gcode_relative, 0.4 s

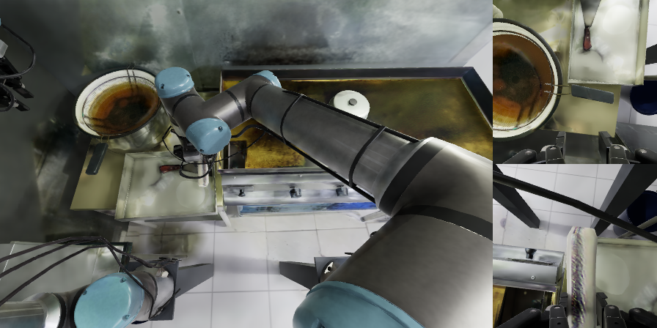R 377 141 295, -13 0 -99, -13 99 2, 33. L 491 598 470, 0 2 -100, -99 -13 -1, 40. Camera 89 2 922, 40 -1 -91, -2 -100 0

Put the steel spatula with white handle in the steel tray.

T1 G91 G1 X-15.8 Y105.0 Z-42.4 A0.0 B-1.1 C0.1 S0.0
T2 G91 G1 X0.0 Y-0.7 Z-1.1 A0.0 B0.0 C0.0 S39.7
